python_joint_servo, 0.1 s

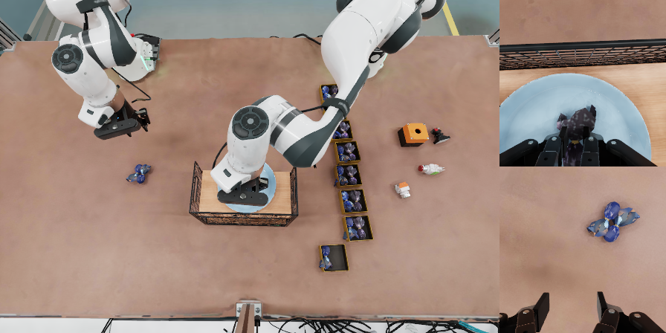R joints 21 -10 -2 -151 1 141 0, 396 -386 152, 0 0 -100, 32 -95 0, 57. L joints -35 55 -14 -52 13 113 -42, 626 -4 180, 11 -9 -99, -8 -99 8, 20. Camera 825 29 934, -35 -2 -94, 0 100 -2
right.servo_j([0.360, -0.177, -0.029, -2.632, 0.011, 2.460, 0.006])
right.gripper.move(0.057)
left.servo_j([-0.604, 0.956, -0.237, -0.909, 0.227, 1.976, -0.726])
left.gripper.move(0.020)

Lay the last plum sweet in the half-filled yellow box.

left.servo_j([-0.600, 0.887, -0.243, -0.915, 0.218, 1.913, -0.730])
left.gripper.move(0.000)
